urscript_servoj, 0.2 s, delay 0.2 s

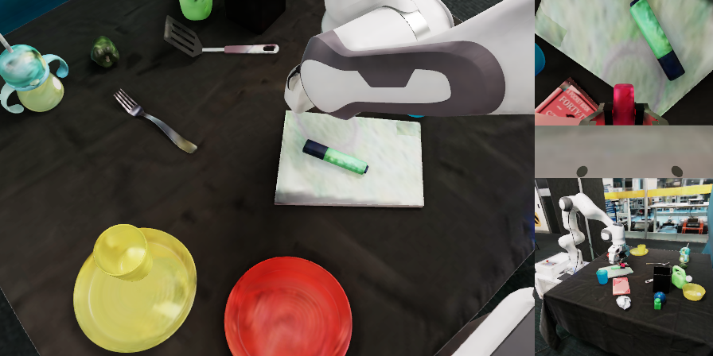R joints -8 8 -3 -124 -1 135 46, 545 -110 93, 0 -3 -100, 17 98 -3, 23. Camera 271 276 696, 35 -29 -89, -65 -76 -1
servoj([-0.1388, 0.1372, -0.0586, -2.1708, -0.0186, 2.3498, 0.8014])
rq_move(184)

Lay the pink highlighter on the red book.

servoj([-0.2042, 0.2667, -0.0955, -2.0148, 0.0446, 2.3078, 0.7653])
rq_move(255)
